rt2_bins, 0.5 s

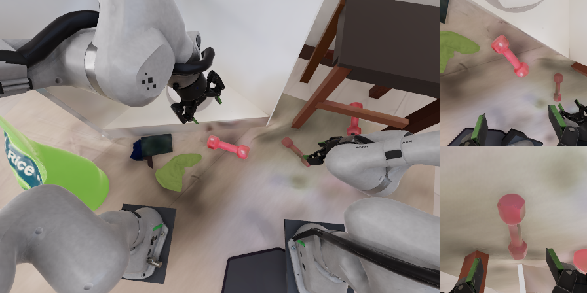R 357 -334 100, 28 26 -92, -70 72 -1, 88. L 349 85 368, 5 -21 -98, 70 -69 18, 87. Camera 63 7 824, 36 6 -93, 9 -100 -3

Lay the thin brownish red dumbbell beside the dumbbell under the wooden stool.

0 129 131 122 128 128 130 0 126 157 153 129 129 128 4
